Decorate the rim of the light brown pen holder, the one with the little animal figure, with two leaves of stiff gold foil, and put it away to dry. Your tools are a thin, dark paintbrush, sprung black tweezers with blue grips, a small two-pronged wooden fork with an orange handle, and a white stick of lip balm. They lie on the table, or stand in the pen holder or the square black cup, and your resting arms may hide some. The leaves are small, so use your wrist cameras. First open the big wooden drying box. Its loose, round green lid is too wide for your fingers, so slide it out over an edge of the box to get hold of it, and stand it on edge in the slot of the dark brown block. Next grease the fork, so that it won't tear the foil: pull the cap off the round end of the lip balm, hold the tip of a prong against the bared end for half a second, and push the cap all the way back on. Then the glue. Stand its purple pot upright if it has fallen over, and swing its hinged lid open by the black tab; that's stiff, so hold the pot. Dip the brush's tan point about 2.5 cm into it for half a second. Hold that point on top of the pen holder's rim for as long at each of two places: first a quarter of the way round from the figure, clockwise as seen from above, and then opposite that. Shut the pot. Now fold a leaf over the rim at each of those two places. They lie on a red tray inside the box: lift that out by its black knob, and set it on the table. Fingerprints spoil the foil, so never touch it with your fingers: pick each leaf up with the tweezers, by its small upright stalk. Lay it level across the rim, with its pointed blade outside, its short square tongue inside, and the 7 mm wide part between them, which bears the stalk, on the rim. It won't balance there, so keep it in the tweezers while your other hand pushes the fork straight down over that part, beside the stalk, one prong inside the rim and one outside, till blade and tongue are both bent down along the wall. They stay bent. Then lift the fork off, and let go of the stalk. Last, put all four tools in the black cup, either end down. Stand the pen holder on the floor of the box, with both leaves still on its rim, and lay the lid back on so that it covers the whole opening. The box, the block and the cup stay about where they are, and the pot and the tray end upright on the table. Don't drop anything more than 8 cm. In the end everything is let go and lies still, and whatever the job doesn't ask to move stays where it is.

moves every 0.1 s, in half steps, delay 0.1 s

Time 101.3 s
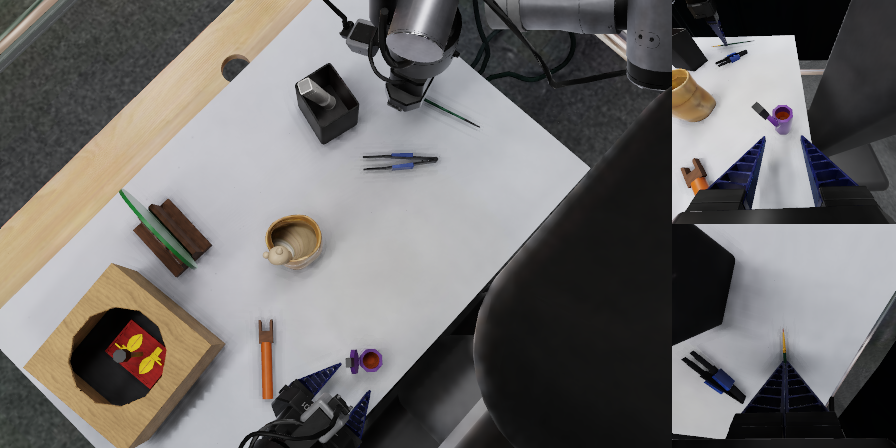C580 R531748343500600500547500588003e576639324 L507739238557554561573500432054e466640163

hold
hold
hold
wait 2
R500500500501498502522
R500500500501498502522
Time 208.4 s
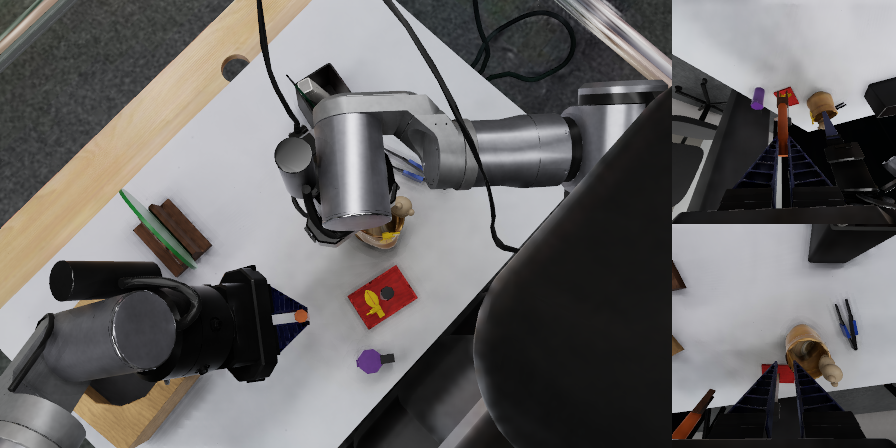C580 R507729290500600500580500560025e568655297 L491706258554584509484499599015e439609201

R503526497e498488531
R502516506
R500516500
R501510502
Re499496508
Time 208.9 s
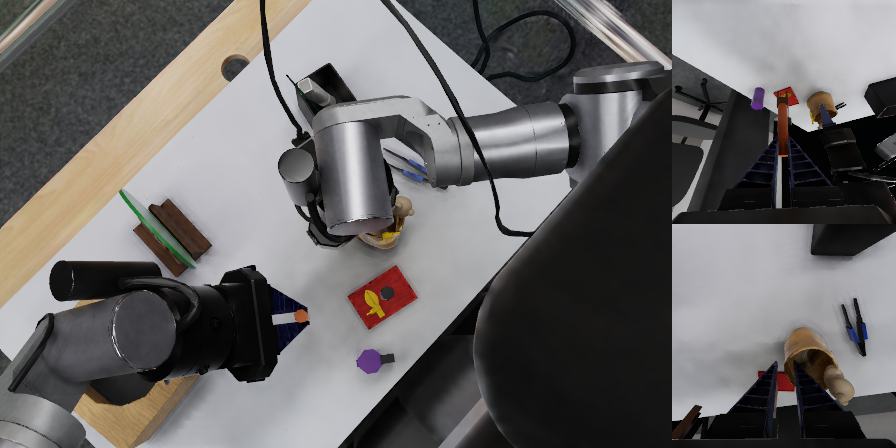C580 R508735290500600500580500560025e568654300 L491706258554584509484499599015e439609201

R500500500501500502476e499496508
R501500502501500502476
R500500500500500500489
R500500500500500500495
R500500500500500500495
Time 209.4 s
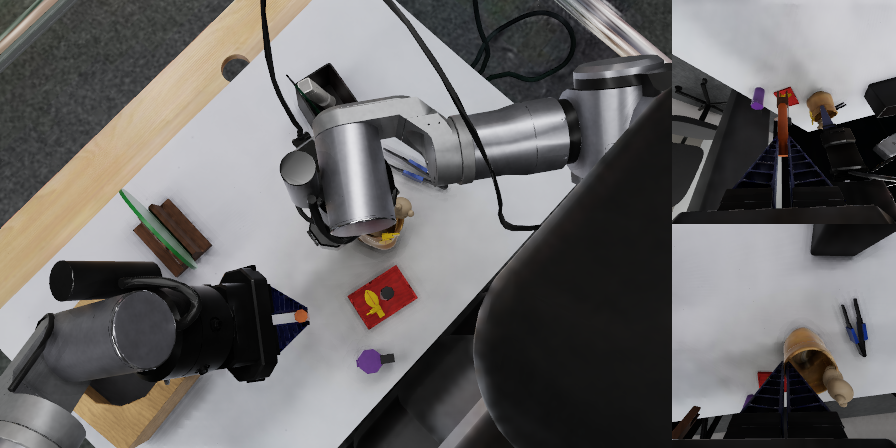C580 R508735290500600500580500560006e568653301 L491706258554584509484499599015e439609201

R500500500500500500495
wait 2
R500484500
R500468500
R497476500
R495492504e496494511
Re498494510
hold
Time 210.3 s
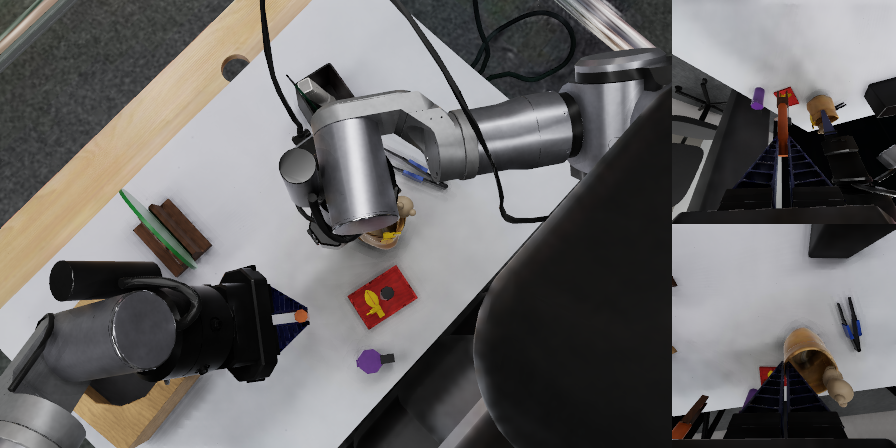C580 R508731290500600500580500560006e568653302 L491706258554584509484499599015e439609201

hold
hold
R500490500500524500495 L480500477
R500480500500546500495 L461500455
R495478497500552500495 L450500446
R490480495500552500495e500500500 L455498449
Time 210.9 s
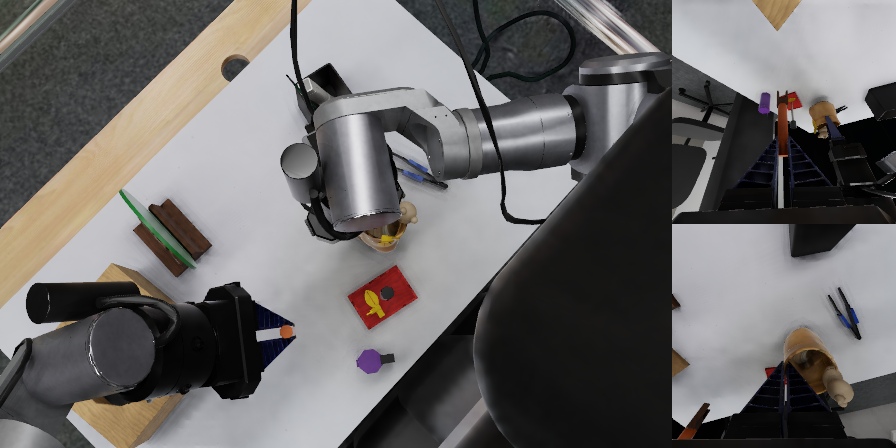C580 R508729290500600501591500541006e569653301 L486706252554584509485499599015e438607196

R485486492498552501495e495498504 L472500471
R482490495500550500495 L492500491
R478492490500552500495
R482496492500554500495
R484498490500554500495e493500498
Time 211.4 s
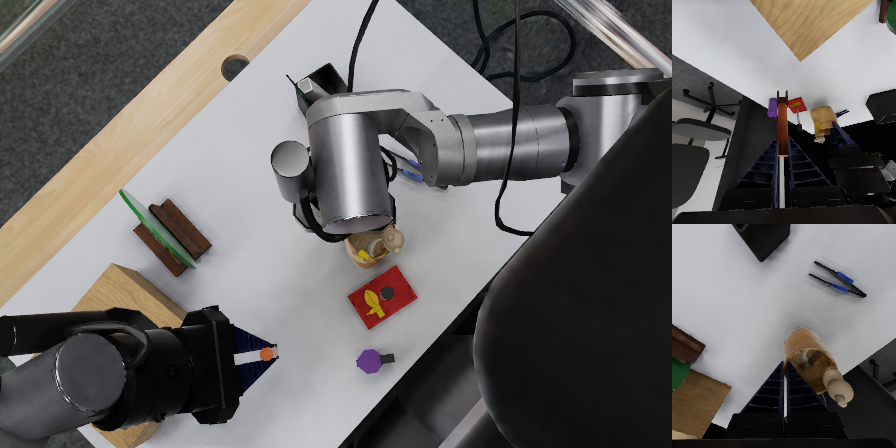C580 R503726288500600500600500493006e567654298 L481706247554584509485499599015e438606191

R484500490499552498495e490496506
R479500492500548500495
R478500490501552502495
R481500490498554501495
R484500490497552500495e489498496
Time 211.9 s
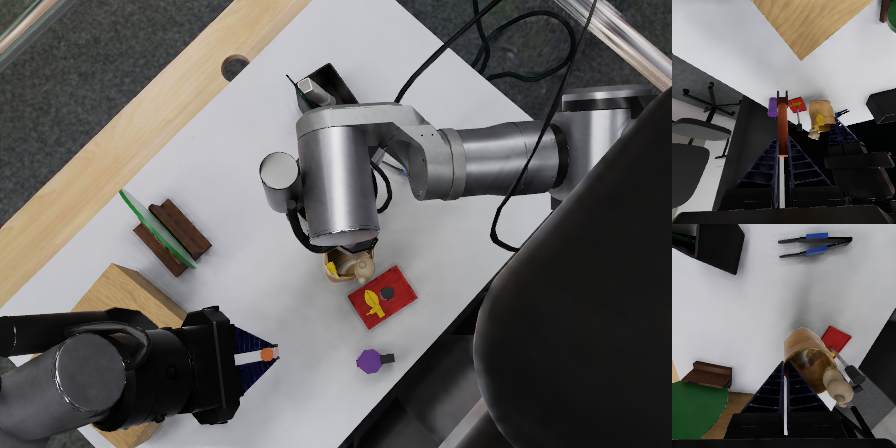C580 R498726285500600501584501446006e564655294 L481706247554584509485499599015e438606191

R482502492499552498495e487496503
R478502493503550500495
R480502489500552500495
R482502489497552500495
R484506490500554500495e486498493
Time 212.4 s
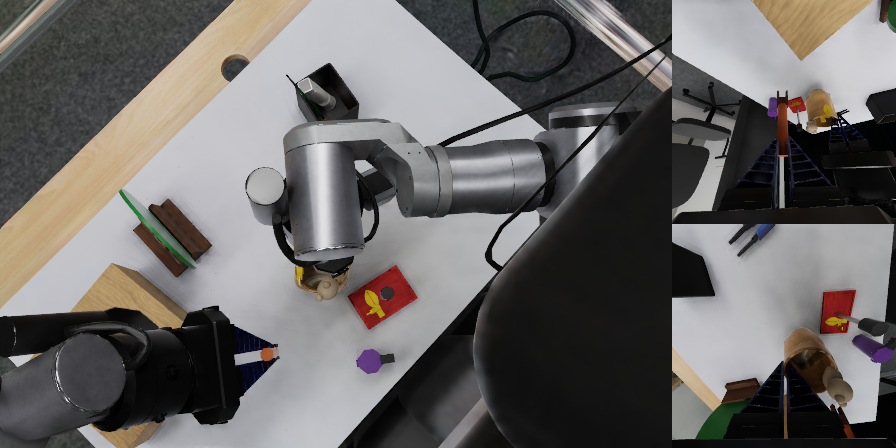C580 R494726282500600500553500415006e561655290 L481706247554584509484499599015e438606191

R492504494500530500495e492494515 Le502506499
R490504495500526500495
R490502498500522500495e490496506 Le501504502
R492508494500530500495e492496507
R493516501502546499495
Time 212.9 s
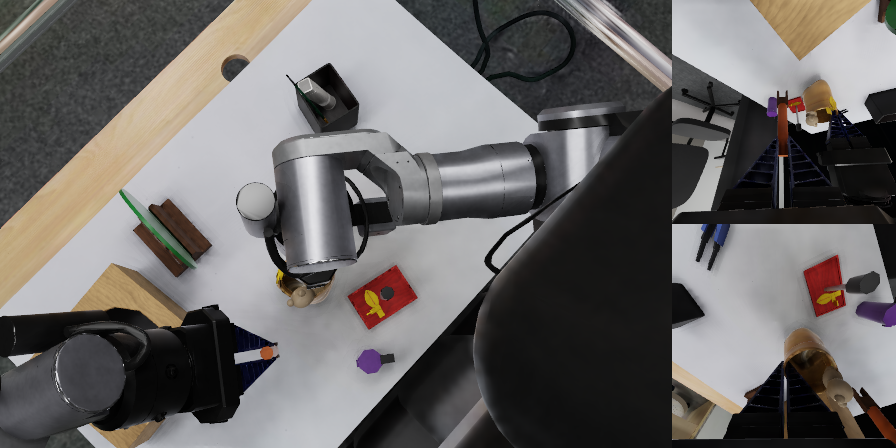C580 R490727281500600500519500402006e559655290 L481706247554584509484499599015e438606190

R495512497500528500495e494498500 Le500502503
R500514497498530501495
R500518503500544500495
R502520496499528498495e497498505
R500516500500508500495e494492527
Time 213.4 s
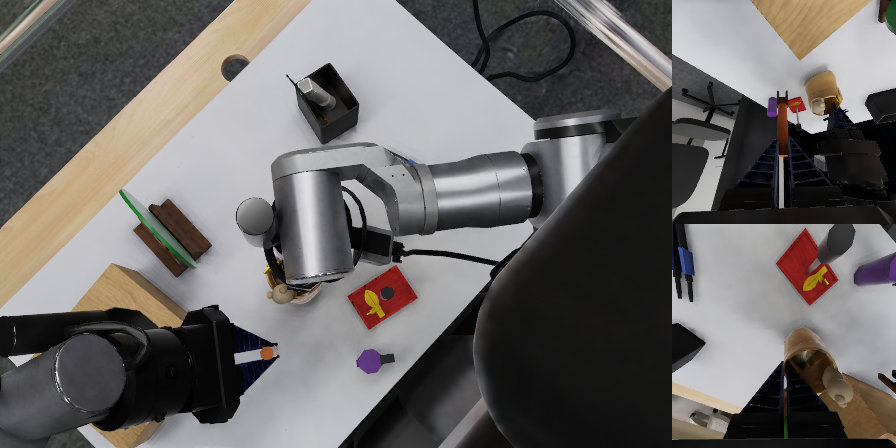C580 R489731280500600500485500401006e558655289 L481706247554584509484499599015e438606190

R501514504
R500512500
R500510500
R500508500e490488528
R499504498e490488528
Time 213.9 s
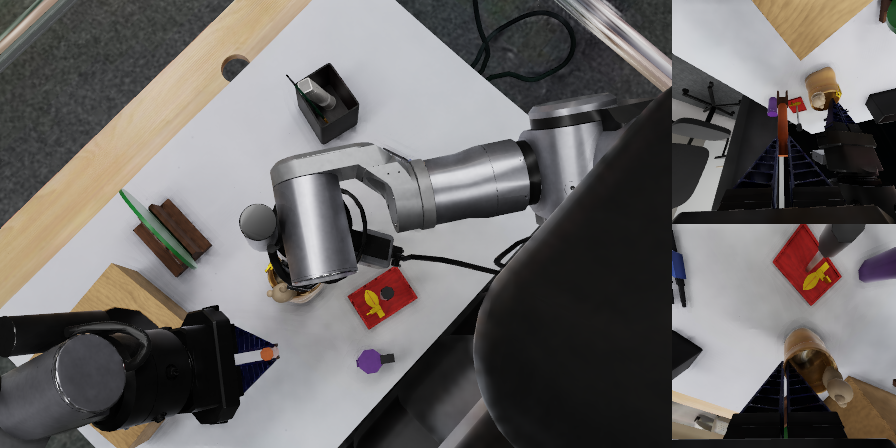C580 R490734280500600500482499402006e558654292 L481706247554584509484499599015e438606190

R500500506
hold
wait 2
R499500498500500500515
R499500498500500500515
R500500500500500500512
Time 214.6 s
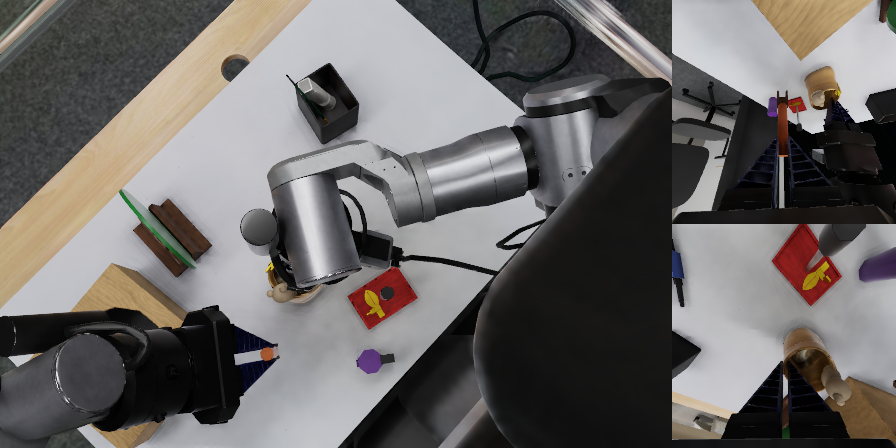C580 R490735280500600500483500401008e557652295 L481706247554584509484499599015e438606190

hold
hold
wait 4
R500482500
R500464500
R497456500
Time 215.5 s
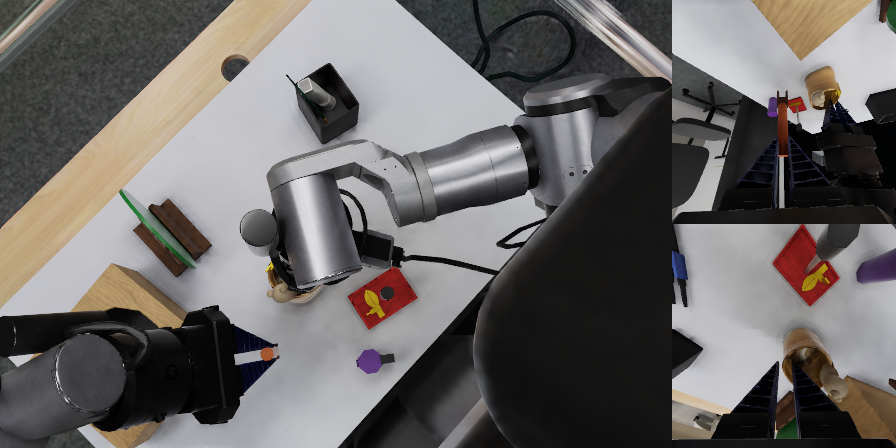C580 R490732280500600500483500401020e557652296 L481706247554584509484499599015e438606190

R494454502e491484532
R524464487498480501516e511486543
R554476477501456502516
R571482462502450499509
R571482459499450498500
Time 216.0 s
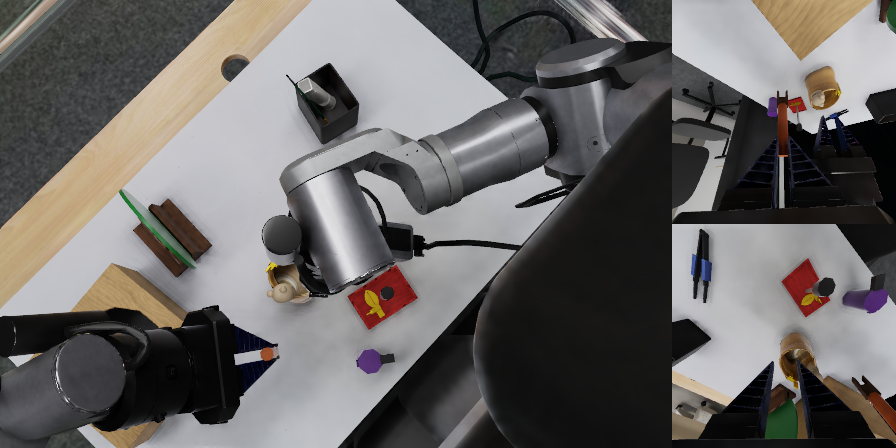C580 R495724278499600500498500400035e560650303 L481706247554584509484499599015e438606190

R569482461499450498500
R570482465500450500500
R571482462500450500500e523486533
R571482462499450498500e518484532
R538488477500470500500
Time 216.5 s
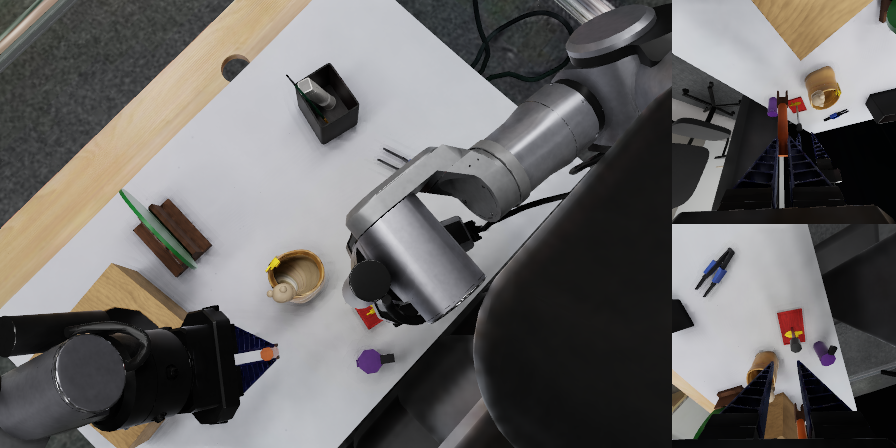C580 R515719268500600500547500412036e569649310 L481706247554584509484499599015e438606190

R510496494500492500500
hold
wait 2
R500516503
R501530504
R504538505
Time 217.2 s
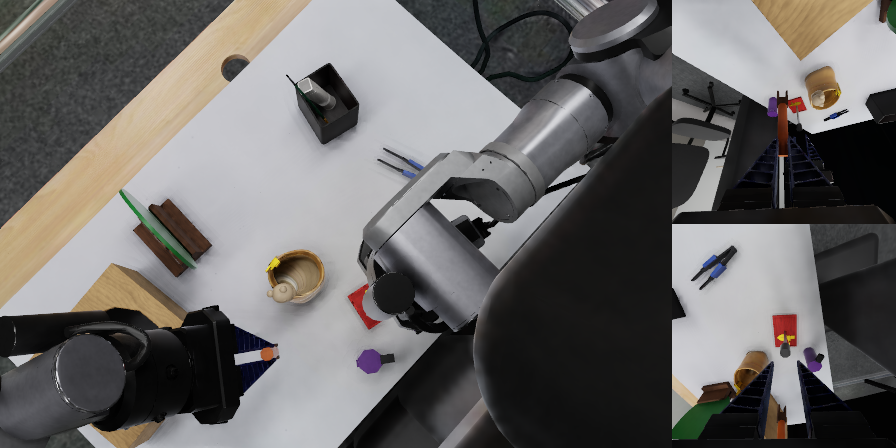C580 R517720266500600500554500416036e570648312 L481706247554584509484499599015e438606190

R504536502
R503526500
R503518497
R502518496
R502512496
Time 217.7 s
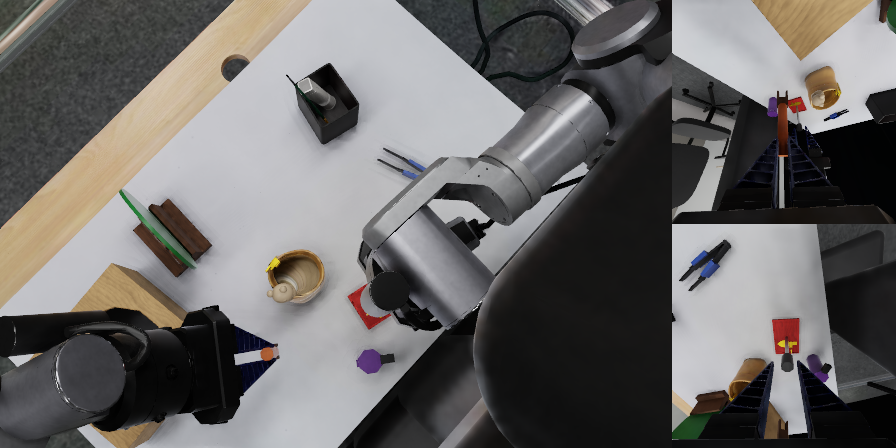C580 R518726267500600500554500416036e571649311 L481706247554584509484499599015e438606190

R502504496
R500502497500500500465
R502502499500500500465
R502502499500500500479
R500500497500500500484
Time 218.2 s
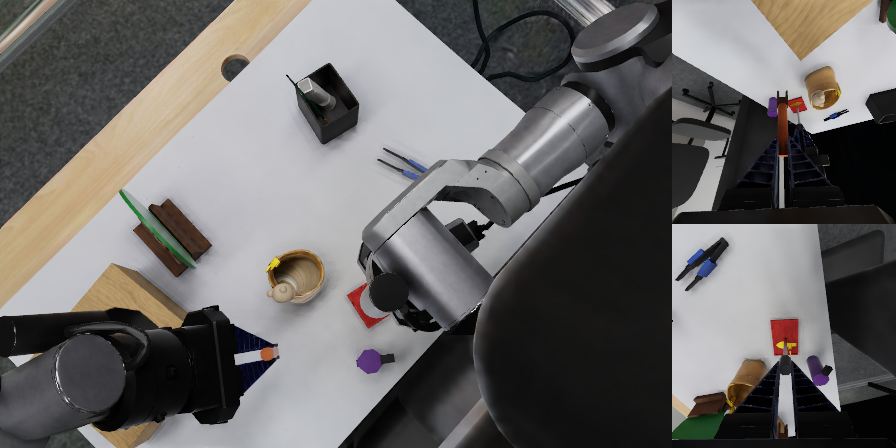C580 R518727267500600500554500416017e571649310 L481706247554584509484499599015e438606190

R500500497500500500484
R502500499500500500484
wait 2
R502488499
R502474499
R499480498
R493490501
R497496503
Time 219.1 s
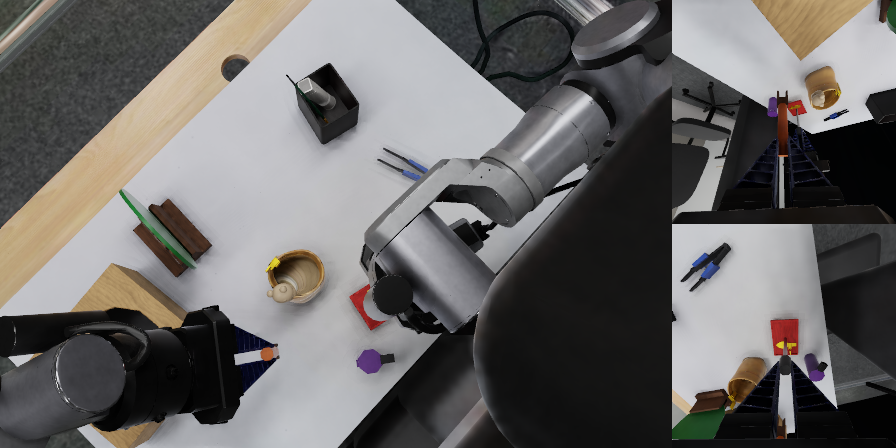C580 R518724266501600500554500416017e571648311 L481706247554584509484499599015e438606190

R496498501
R496498501
R496498501
R496498501
R496498501
R496498501
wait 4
R490500516500474500490
R481500530500446500490
R477502541501438502490
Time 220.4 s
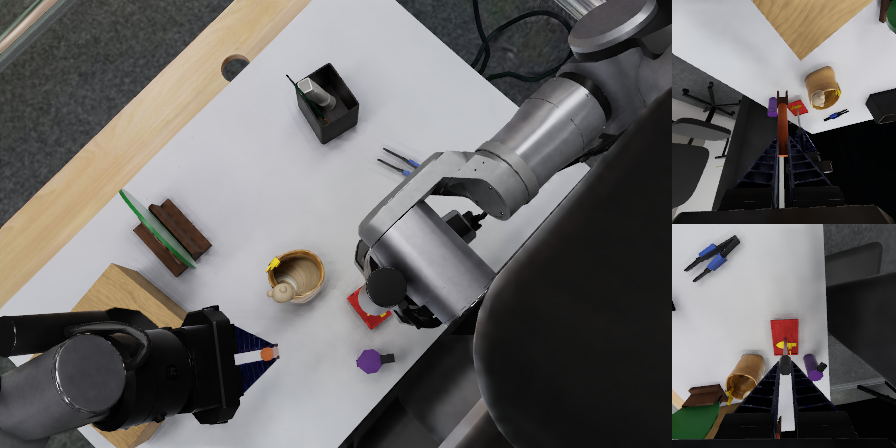C580 R517724267501600499561499421017e570647312 L481706247554584509484499599015e438606190

R479502537501438502490
R480502538503440500490
R480502538502440499490e480478517
R480504538500438500490e482482513
R476502537501442502490
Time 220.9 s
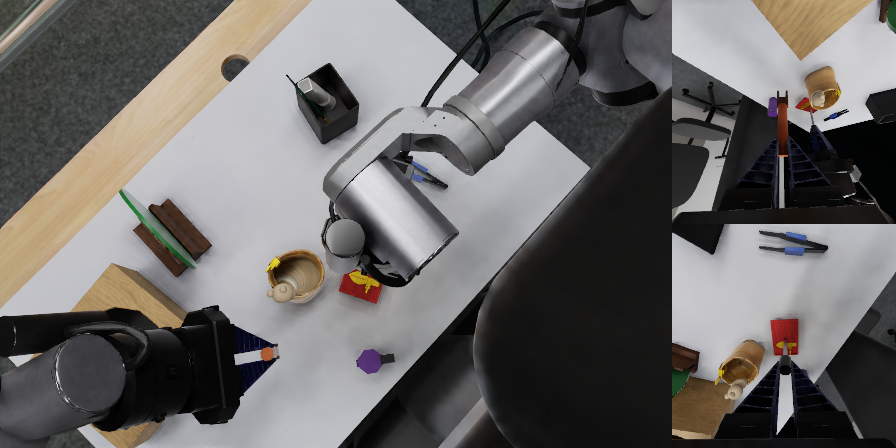C580 R512724276501600500595499469017e562639320 L481706247554584509484499599015e438606190

R476500539501440502490
R482504537502438499490
R480504541503440500490
R482502537500440500490
R482502537502438499490e481486503
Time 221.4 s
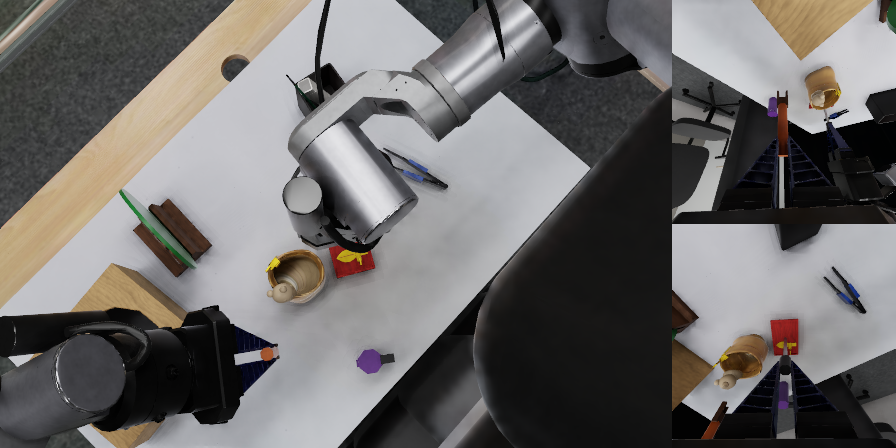C580 R505724286500600499595501531017e555632324 L481706247554584509484499599015e438606190

R480504541503438500490e483490499
R478502535500440500490
R475500538500442500490
R481502536502440499490
R482504537503440500490
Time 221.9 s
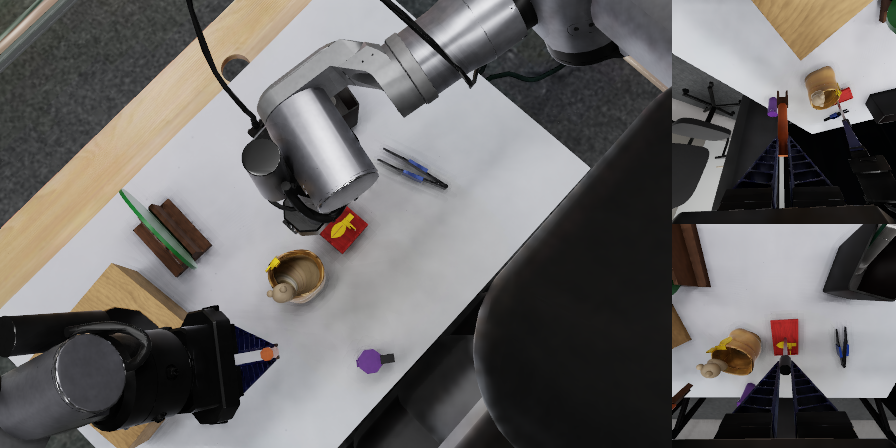C580 R499724295500600499562500579017e549628324 L481706247554584509484499599015e438606190

R482504537500440500490
R482504537500440500490
R489508523503466500490
R498512507502492499490
R503514500e505514493
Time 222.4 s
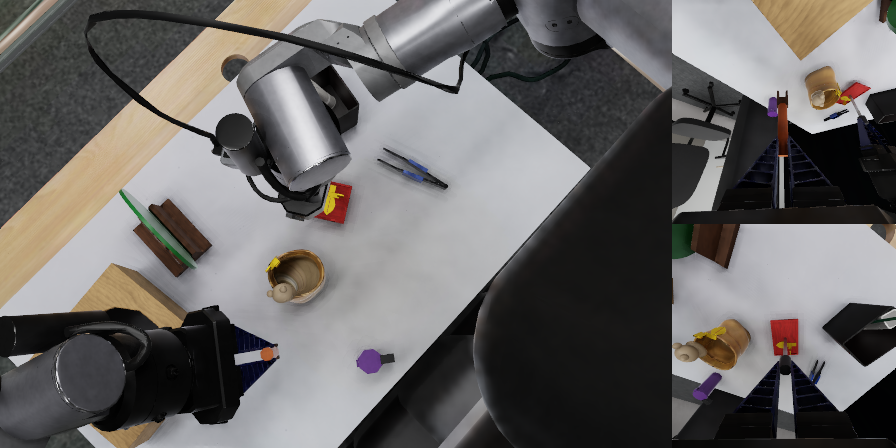C580 R494724302500600500523500597017e545624324 L481706247554584509484499599015e438606190

R504514502e508514493
R504512499
R501510502
R501506502
R501504502
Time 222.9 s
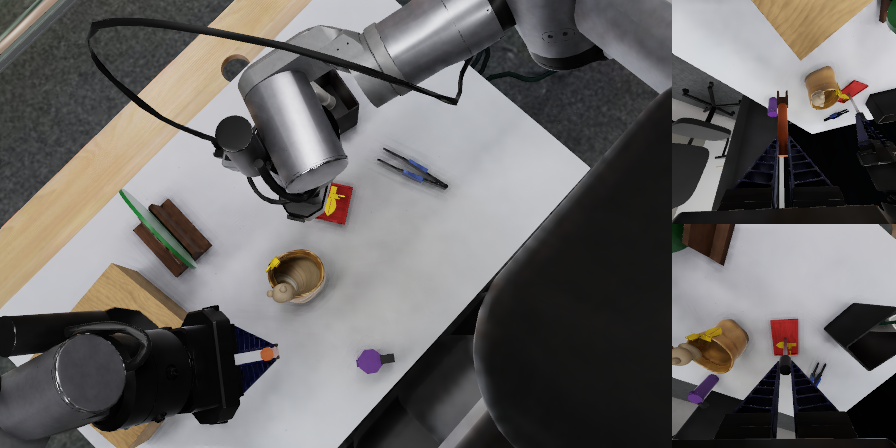C580 R495727302500600500522500598017e545626322 L481706247554584509484499599015e438606190

hold
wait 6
R500500500500500500518
R500500500500500500518
R500500500500500500515
hold
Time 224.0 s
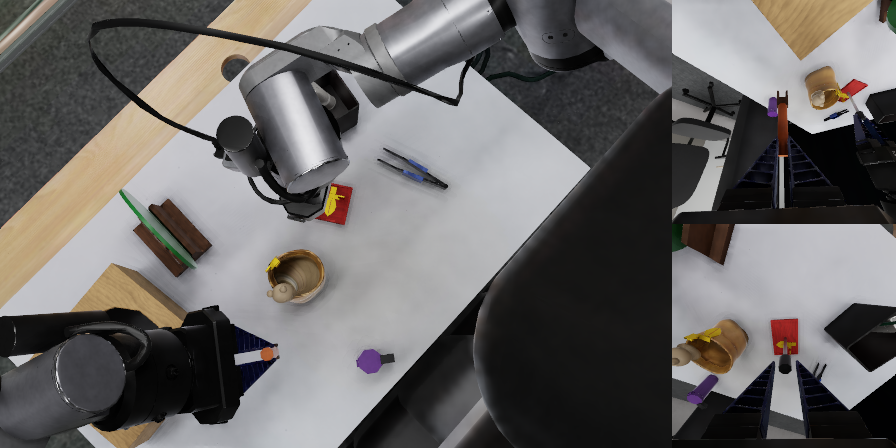C580 R495727302500600500522500598033e545626322 L481706247554584509484499599015e438606190

hold
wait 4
R500470500
R500440500
R545476506
R597528511
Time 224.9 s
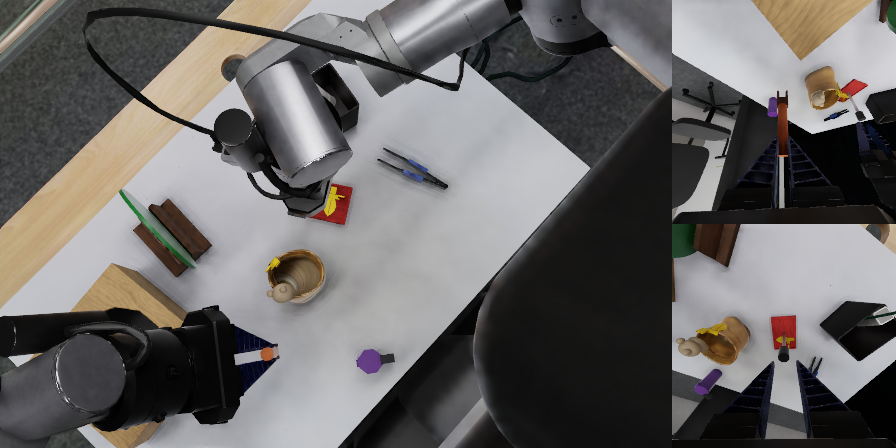C580 R496721303500600500522500598034e549624325 L481706247554584509484499599015e438606190

R627554511506506510500
R613548508512512526500
R611544496512514538500e660528509
R598540497513516542500e668532486
R572526488505512527500
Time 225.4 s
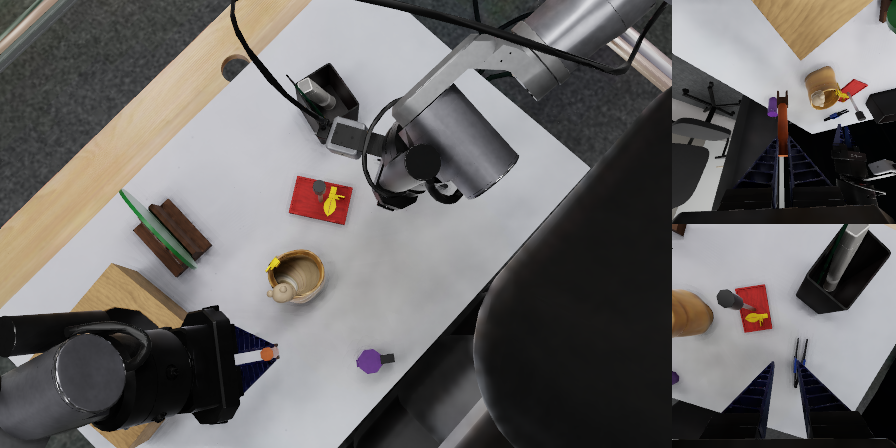C580 R519731309480597511531495595034e576627333 L481706247554584509484499599015e438606190

R562524491504512529500
R543516500505510524500
R568528499504512523500
R540516500507510526500
R543516497502506506500
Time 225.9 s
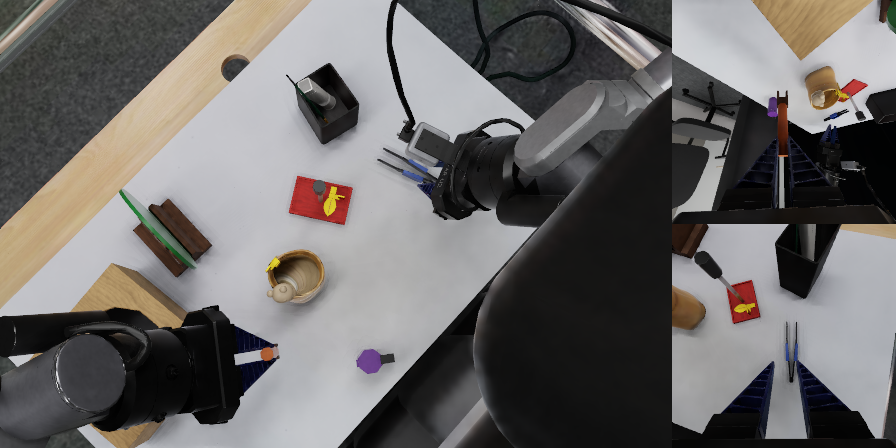C580 R534737309453586522542500591034e603631325 L481706247554584509484499599015e438606190

R504502499
R497498505
hold
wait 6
R498516501500504500500
R497532503500508500500
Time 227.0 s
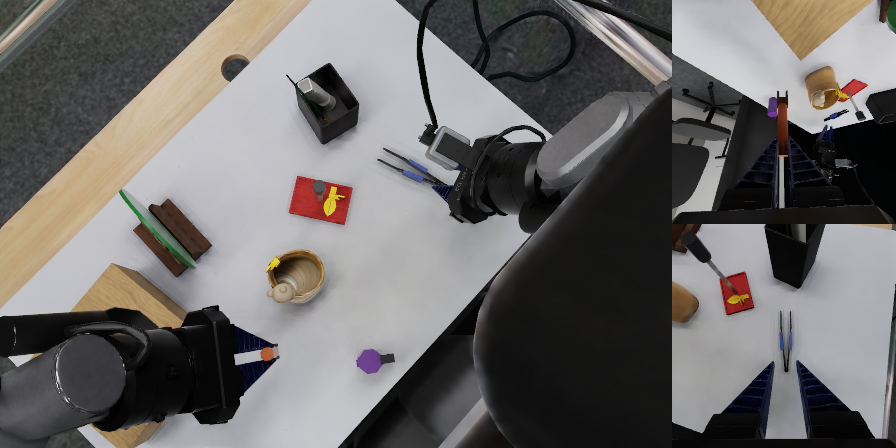C580 R537739309452585524544500590034e608632322 L481706247554584509484499599015e438606190

R498538504
R500538503
R501530502
R501522502
R501510502
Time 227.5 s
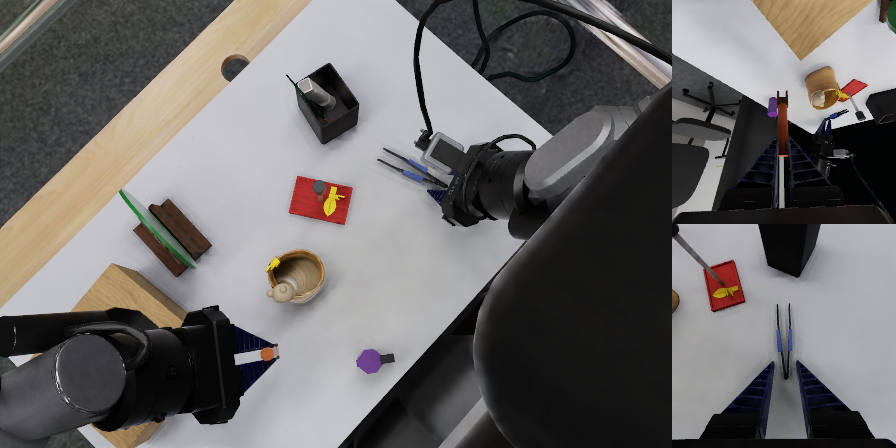C580 R537747310453585525547500588034e606637319 L481706247554584509484499599015e438606190

hold
R499500498500500500475
R497500500500500500475
R497500500500500500486
hold
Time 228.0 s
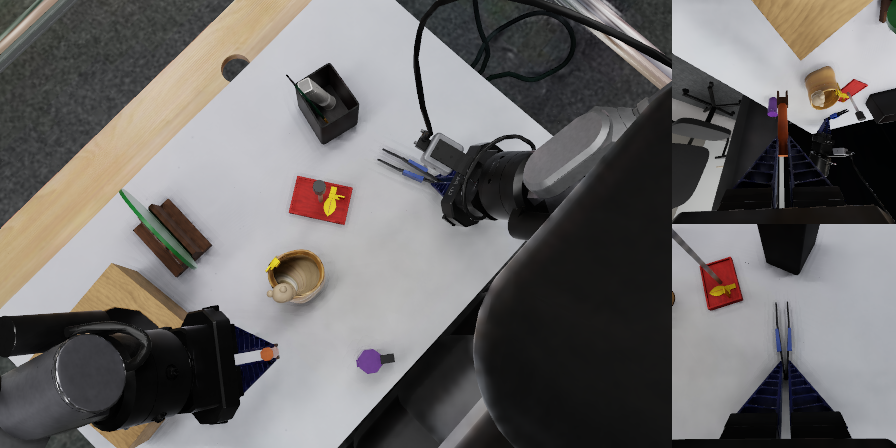C580 R537747310453585525547500588010e606637318 L481706247554584509484499599015e438606190

hold
hold
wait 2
R501486502
R501470502
R500462500
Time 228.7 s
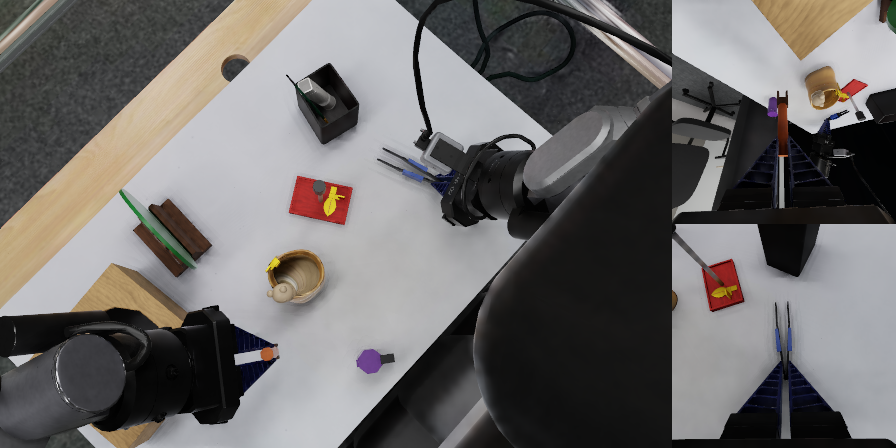C580 R537746310453585525547500588010e606637319 L481706247554584509484499599015e438606190

R499462498
R499478498
R499494498e509500495
Re508502493
R502502496
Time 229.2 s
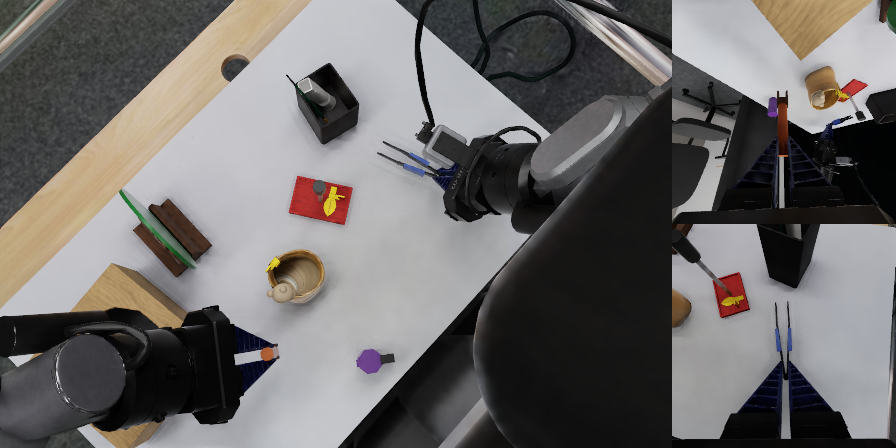C580 R537740310453585525547499588010e608634321 L481706247554584509484499599015e438606190

R502500496
R503500497
hold
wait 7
R473502478500486500500
R448502455499470498500
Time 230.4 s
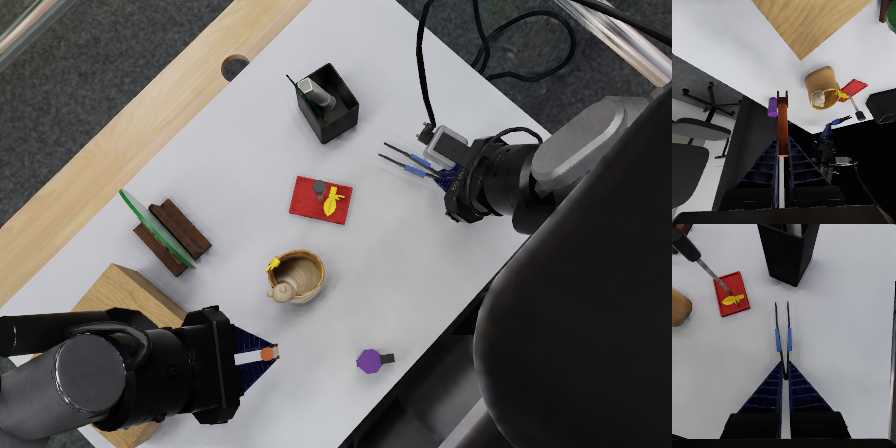C580 R536740309453585524545500589010e607634321 L481706247554584509484499599015e438606190

R436502445498462501500
R437502449501462502500
R468502469500480500500
R489500491
R504504499
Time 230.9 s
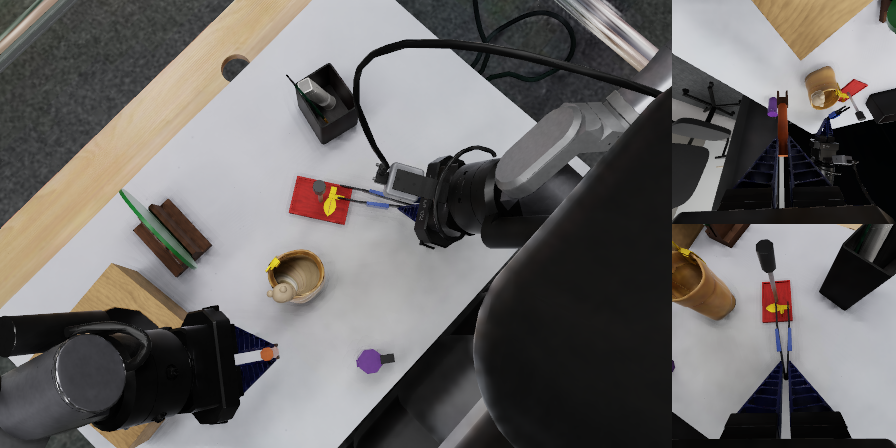C580 R523740299448584512523500597010e598637322 L481706247554584509484499599015e438606190

R503504497
R503502497
R503502497
R503502497
R503502497
R503502497
R503502497
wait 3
R499508498
R497516497
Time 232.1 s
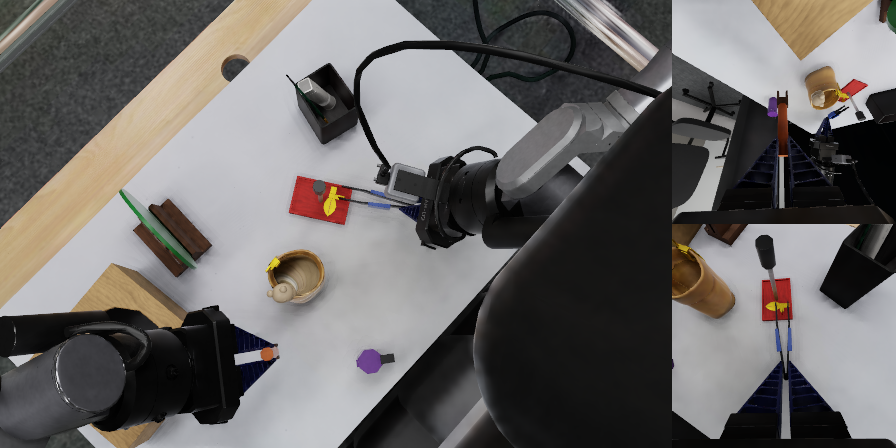C580 R524740299448585512522500597010e598637323 L481706247554584509484499599015e438606190

R499520496
R502522499
R504522499
R503520500
R502512499
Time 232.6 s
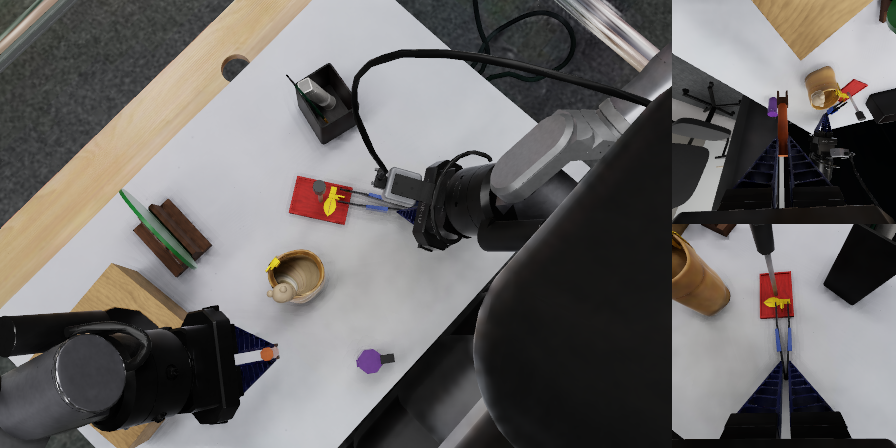C580 R524745299448585511522500597010e597639321 L481706247554584509484499599015e438606190

R502504499
R500502497500498500491
R500502497500500500491
R502500499502500499494
R502500499502500499495
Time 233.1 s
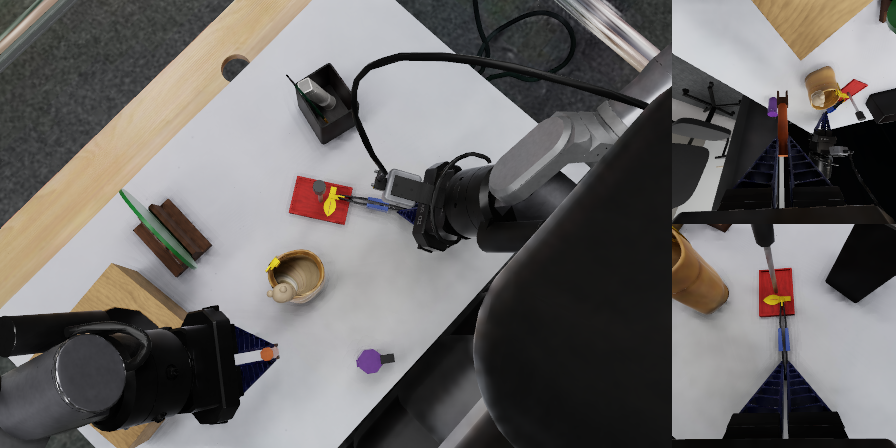C580 R524746299448585511522500598007e597640320 L481706247554584509484499599015e438606190

R502500499500500500495
hold
hold
R502494499
R502488499
R516482497
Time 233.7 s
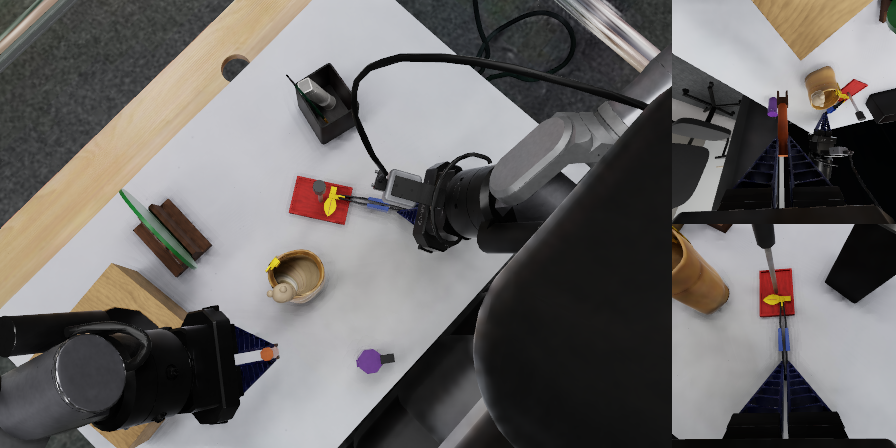C580 R524745298448585512522500598007e597639320 L481706247554584509484499599015e438606190

R529478493
R537476491
R536476490
R523486493
R509496495
